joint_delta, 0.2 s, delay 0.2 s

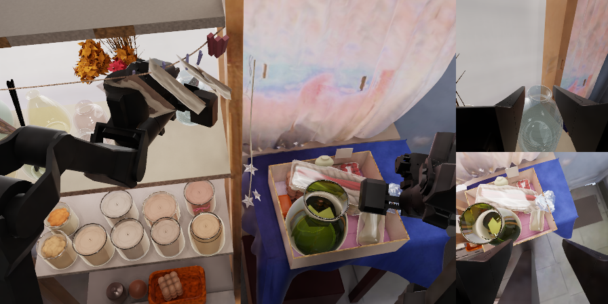R joints -31 104 31 6 -5 -12, 269 -373 -68, 38 -12 -92, -30 -95 0, 67. L joints -20 115 53 53 10 1, 492 22 125, 86 -49 -16, -49 -87 1, 34. Camera -51 -2 649, 57 -5 -82, -12 -99 -2

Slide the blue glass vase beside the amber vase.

R500500500500500500501 L495527512519461487477
